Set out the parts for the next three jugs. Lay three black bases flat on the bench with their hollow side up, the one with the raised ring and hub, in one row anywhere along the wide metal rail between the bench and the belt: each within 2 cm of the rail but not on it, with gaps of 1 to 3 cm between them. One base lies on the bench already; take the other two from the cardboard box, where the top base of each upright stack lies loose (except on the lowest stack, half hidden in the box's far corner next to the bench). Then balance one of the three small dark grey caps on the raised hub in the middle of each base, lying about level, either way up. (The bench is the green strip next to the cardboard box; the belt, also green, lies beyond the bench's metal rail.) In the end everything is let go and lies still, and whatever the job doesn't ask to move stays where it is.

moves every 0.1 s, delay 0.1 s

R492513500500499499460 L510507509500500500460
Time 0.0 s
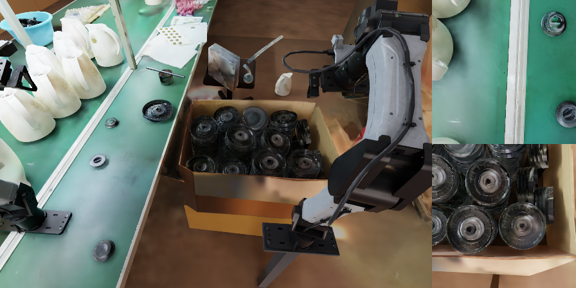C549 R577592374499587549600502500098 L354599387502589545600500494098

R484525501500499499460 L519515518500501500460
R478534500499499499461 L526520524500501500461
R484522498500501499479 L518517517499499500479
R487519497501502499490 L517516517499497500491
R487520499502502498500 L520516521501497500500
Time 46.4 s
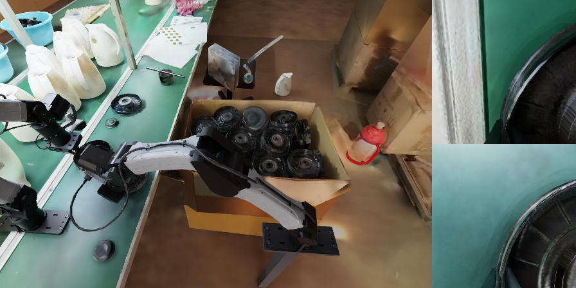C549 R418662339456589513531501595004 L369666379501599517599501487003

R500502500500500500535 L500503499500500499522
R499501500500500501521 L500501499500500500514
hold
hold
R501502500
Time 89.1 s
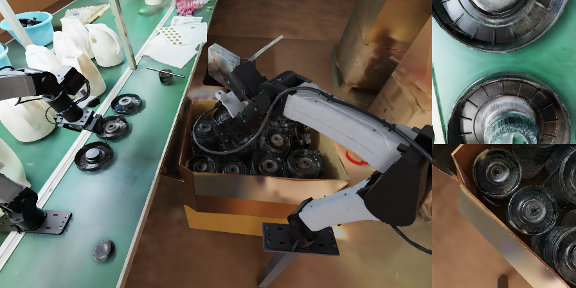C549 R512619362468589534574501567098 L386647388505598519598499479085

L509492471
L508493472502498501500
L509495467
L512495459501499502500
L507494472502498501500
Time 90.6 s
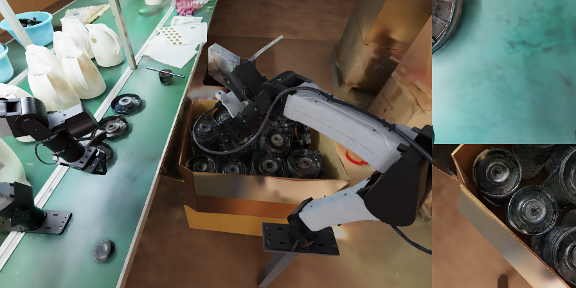C549 R512619362468589534574501567098 L404646346505599514595500470085

L509497462502497501500
L504496476502495500500
L504496476502494500500
L505496471502495500500
L509496463502497500500
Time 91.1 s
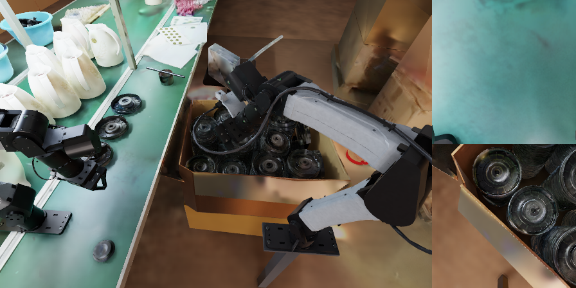C549 R512619362468589534574501567098 L407646333504599513595500468085

L506495477503495499500
L507494477503494498500
L509492472503496498500
L511491464502497498500
L510491476502496497500
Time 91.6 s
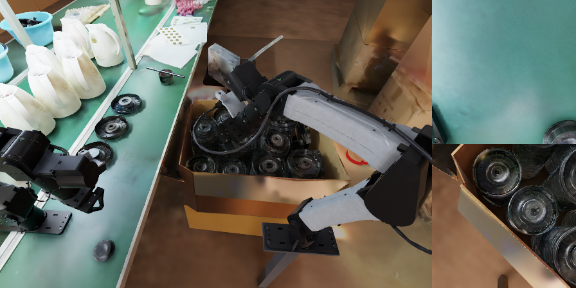C549 R512619362468589534574501567098 L410647319502599512594503465085

L510491475502495497500
L510493469501496497500
L512494462501497497500
L509493474501496497500
L511500478501496495500
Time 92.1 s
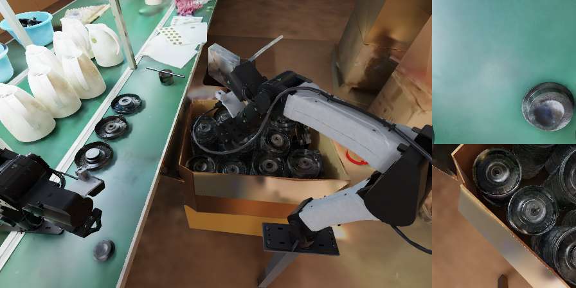C549 R512619362468589534574501567098 L412648304500599512593504464085

L513505479501497494500
L512509478502498495500
L508509482503498497500
L506505489503497497500
L505505496502498497500
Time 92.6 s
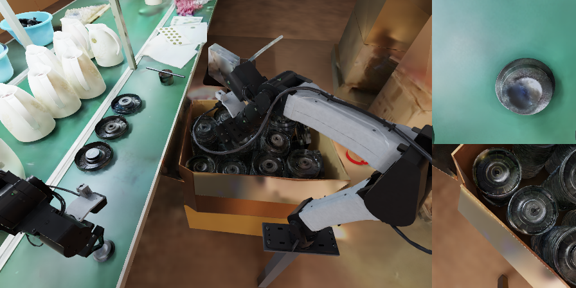C549 R512619362468589534574501567098 L416652297503599512593502464085

L504506499502498498500
L501508501
L499510502502499501500
L499509502
L499508501
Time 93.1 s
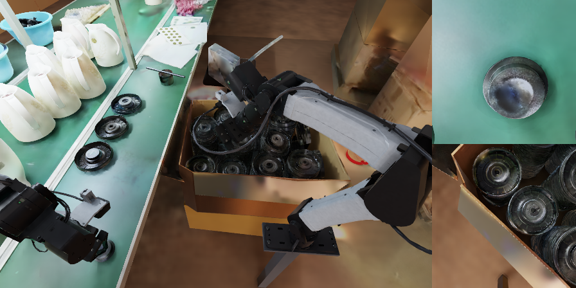C549 R512619362468589534574501567098 L417656295504599511594500465085

L498508500501500501500
L498506500
L497504501
L497502501
L498501501
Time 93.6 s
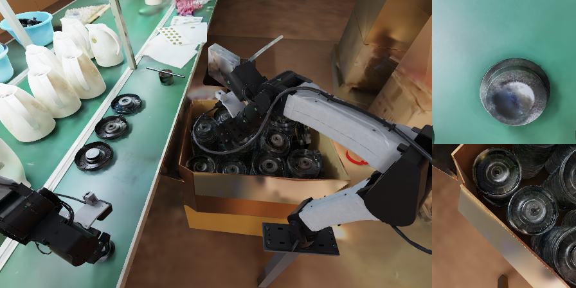C549 R512619362468589534574501567098 L418658295503599511594501465085

L498500501
L498500501
L498500501
L498500501
L498500501
L498500501
hold
L499499502
L500499502
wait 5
L503507500
L505514499
L505518499
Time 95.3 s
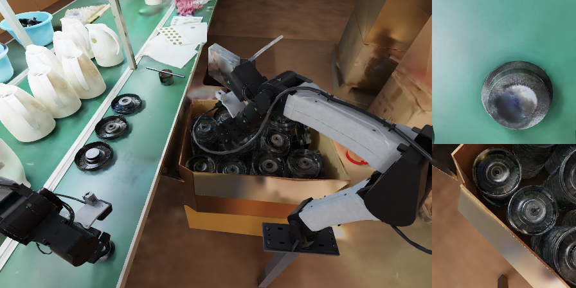C549 R512619362468589534574501567098 L418659295504599512594501465085

L502515500
L502512500
L503511499
L503511499
L502511499
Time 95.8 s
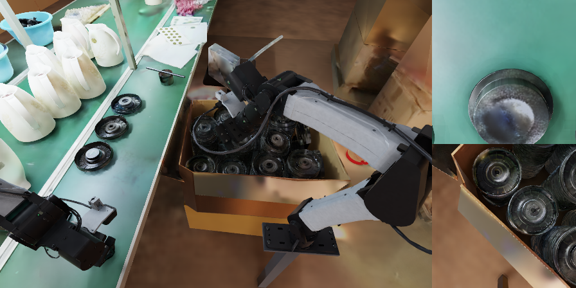C549 R512619362468589534574501567098 L419665295504599512594501465085

L502509500
L501509500
L501509500
L501507500
L501505500
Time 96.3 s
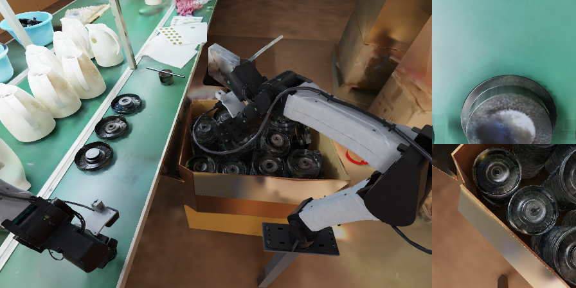C549 R512619362468589534574501567098 L419668295503599512594501465085

L501503500
L501502500
L501502500
L502502500
L502502500
L502502500
L501502500
L502502500
L501502500
L501502500
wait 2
L501501500500500501460
L500501500500500501460
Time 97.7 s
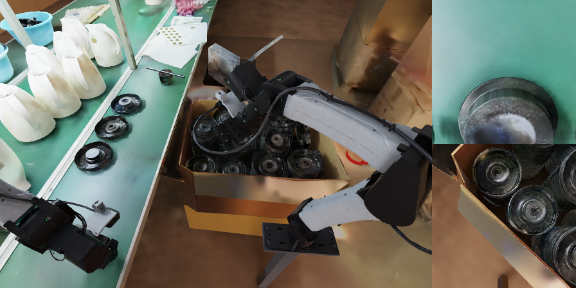C549 R512619362468589534574501567098 L419669295503599512594501465074

L501500500500500500472
L501500500500500500488
L501500500500500500489
L501500500500500500489
L501500500500500500489
L501476500
L501453500
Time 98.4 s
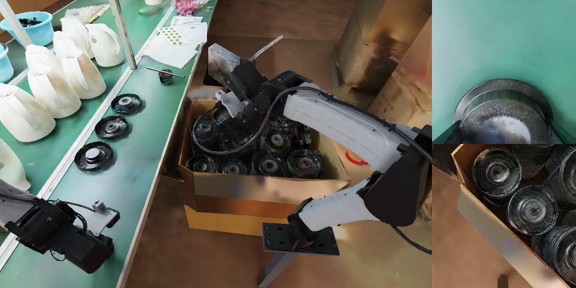C549 R512619362468589534574501567098 L419669295502599513594503465047

L504438509498500497490
L509433516496500492490
L503450529496501493490
L500467533497503494490
L496477536498504496490
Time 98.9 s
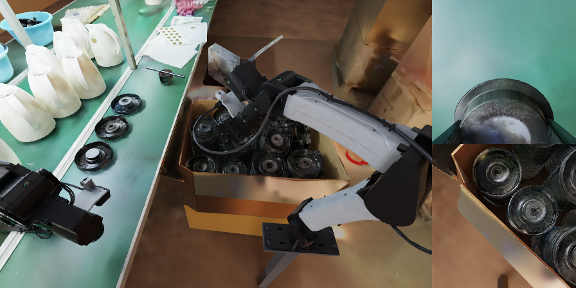C549 R512619362468589534574501567098 L417650303500599513595504469047

L492484538499505498490
L489490539499505499490
L486494540500506500490
L485495539500507500490
L485496539499507500490
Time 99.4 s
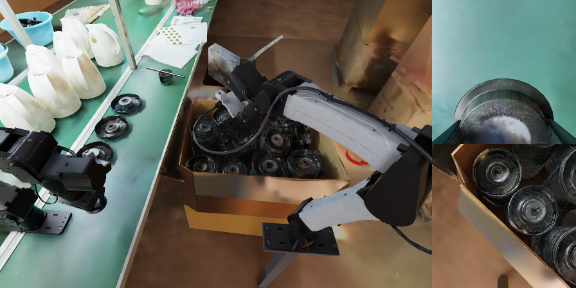C549 R512619362468589534574501567098 L414646321503599512596501471047

L485496538499507500490
L486497537499508500490
L487497536499508499490
L489497536499508498490
L490496537498508498490
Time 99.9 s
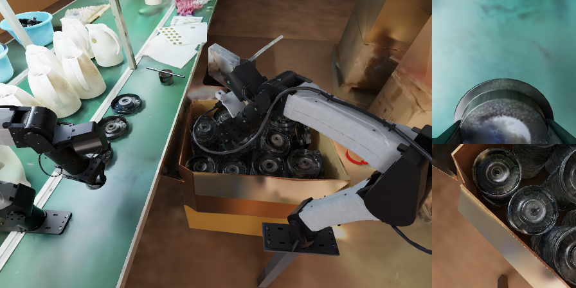C549 R512619362468589534574501567098 L408646339500599513596503472047

L490496537498508498490
L492496537499509498490
L496495538499509497490
L498492540500508496490
L499490543501508495490
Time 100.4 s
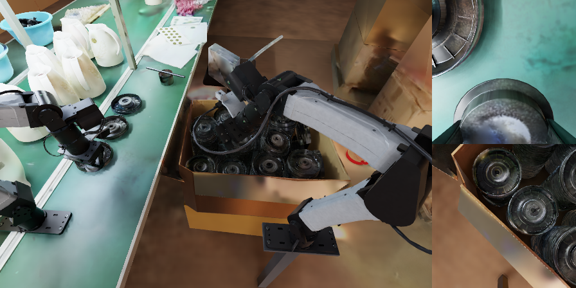C549 R512619362468589534574501567098 L401648355498599511596505471047

L499489543501507495490
L499490544501507496490
L499490544501507496490
L498490545502506495490
L498490546502506495490
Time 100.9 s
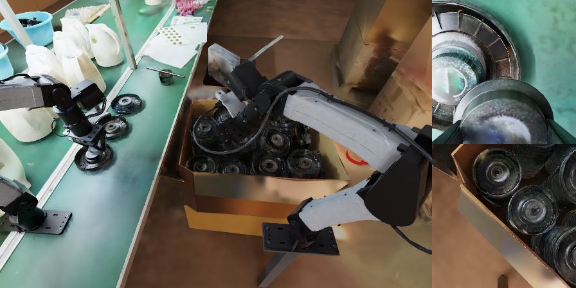C549 R512619362468589534574501567098 L396648373499600509595504470047

L498490546502506495490
L498490546502506496490
L497490546503505496490
L497490547503505496490
L496493546503504496490
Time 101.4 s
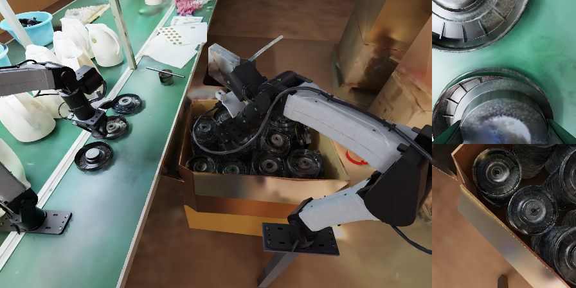C549 R512619362468589534574501567098 L392648391499600509595503469047

L496496546502504496490
L496497545502504496490
L500505541503503497490
L503510533504503498490
L506511528505502498490
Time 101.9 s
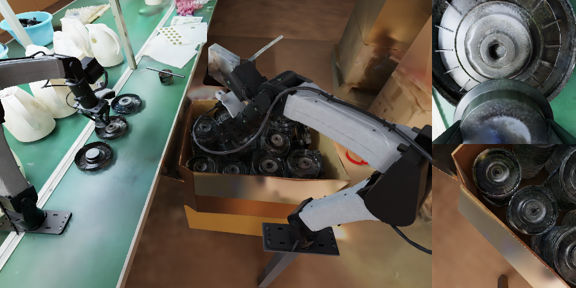C549 R512619362468589534574501567098 L389651407500600510595503468047

L505506523504502498490
L503504518503501498490
L502503514503502497490
L502504511502502497490
L501504508501502497490
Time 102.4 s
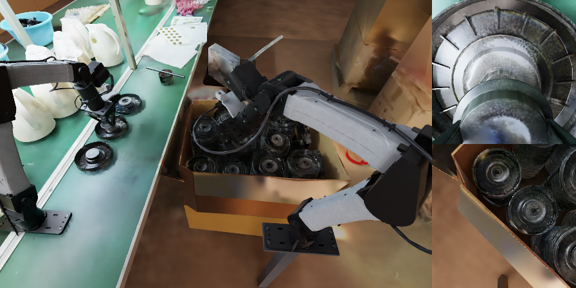C549 R512619362468589534574501567098 L389658413500599511594503467047

L502506505500501497490
L502506504500501497490
L502507502499501497490
L502509501498502497490
L502508500498502497490
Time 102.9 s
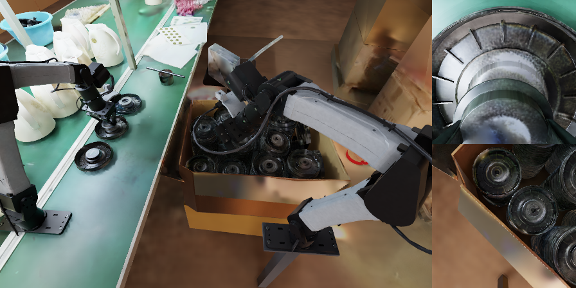C549 R512619362468589534574501567098 L389660415501599512594504467047

L502505499499502497490
L502502499499501497490
L503501500499501497490
L503500500499501497490
L503500500499501497490
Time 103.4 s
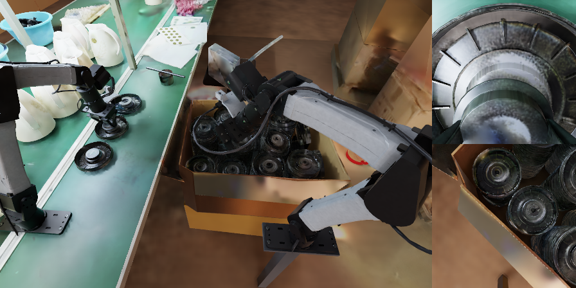C549 R512619362468589534574501567098 L389662414501599511594503466047

L503500500500501497490
L503500500500501497490
L502500500499501497490
L502499500499501497490
L503499500500501497490
L503499500500501497490
L503499500499501497490
L503499500499501497490
L503499500500501497490
L503499501500501497490
L503499500500501497490
L503499500500501497490
L503499500499501497490
L503499500499501497490
L503499501500501497490
L503498501500501497490
L503499500500501497490
L503499500500501497490
L503499500500501497490
L503498500500501497490
L506482503503500498490
L509465506507500499490
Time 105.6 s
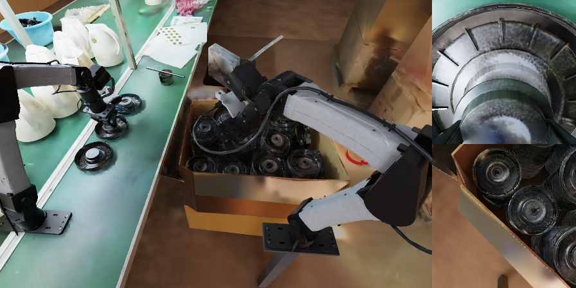C549 R512619362468589534574501567098 L389662414501599511594502466047

L507471506506500498490
L506478509506500498490
L506486507504500497490
L505489506503500497490
L505492505503500498490
L505495504502501498490
L505498504
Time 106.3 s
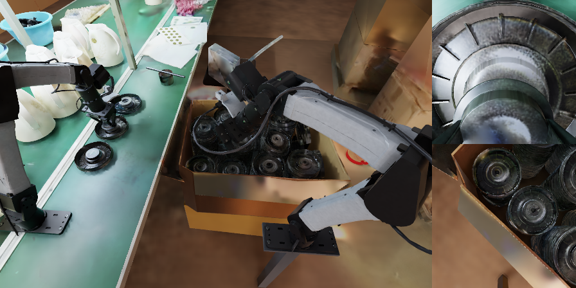C549 R512619362468589534574501567098 L389661414501599510594502466047

L504500502501501498490
L504502501
L503502499
L503501499
L503501499
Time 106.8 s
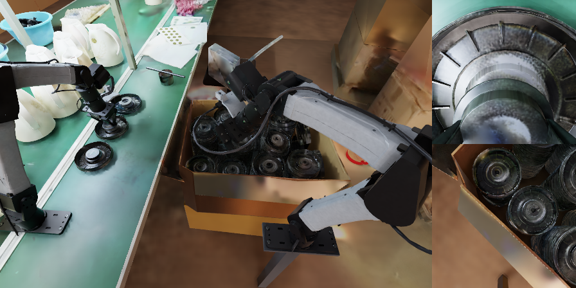C549 R512619362468589534574501567098 L389661415502599512594502466047

L504500500
L503500500
L503500500
L503500500
L503500500
L504500500
L503500500
L502500500
L502500500
hold
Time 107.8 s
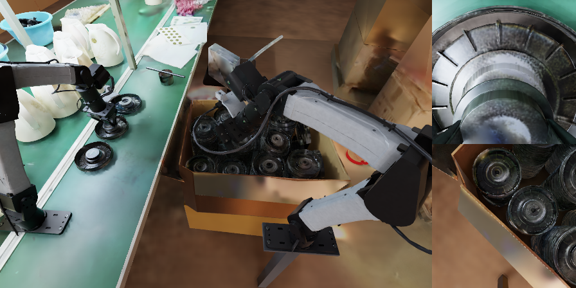C549 R512619362468589534574501567098 L390661414503599511594501466047

hold
hold
L501500500499501499539
L501500500499501499539
L501500500499500500523
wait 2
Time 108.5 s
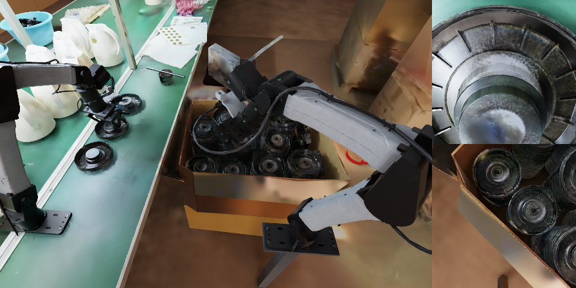C549 R512619362468589534574501567098 L390661414504599511594500465085

L500498501
L500498501
L500478501
L500458502
L501442505504500499513
L501435506506500498513
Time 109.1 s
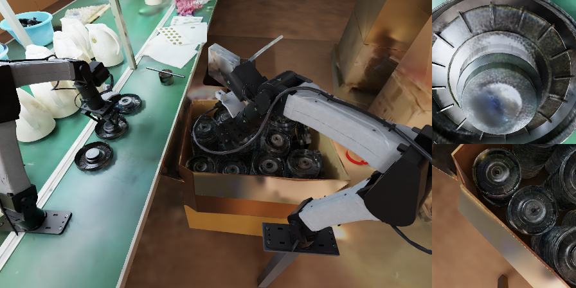C549 R512619362468589534574501567098 L389656412502600505594500465089

L499432500507500498506
L499428497508500498500
L499437497508500498500
L499449499508500498500
L499467500507500498500
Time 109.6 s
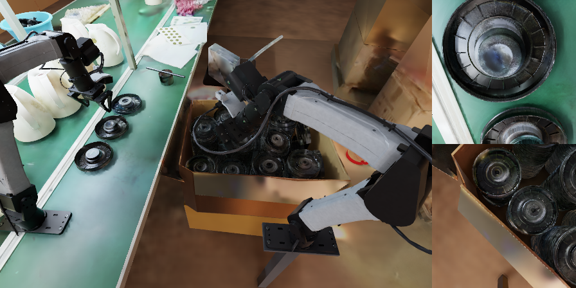C549 R512619362468589534574501567098 L389635411502600505594500465098

L499478500506500498500
L499482499505500499500
L499482499505500499500
L499482499505500499500
L499482500505500499500
L499482500505500499500
L499482500506500498500
L499483500505500499500
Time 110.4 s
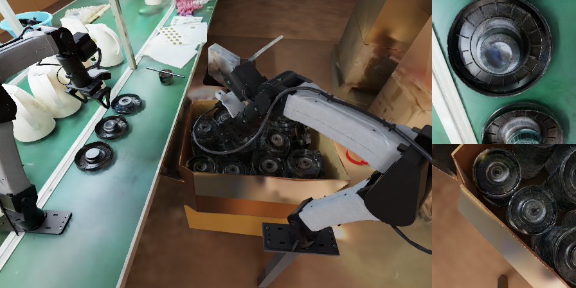C549 R512619362468589534574501567098 L389633411502600506594500465098

L499483500505500499500
L499483500505500499500
L499483500505500499500
L499483500505500499500
L499483500505500499500
L499483500505500499500
L499484500505500499500
L499488500504500499500
L499495500
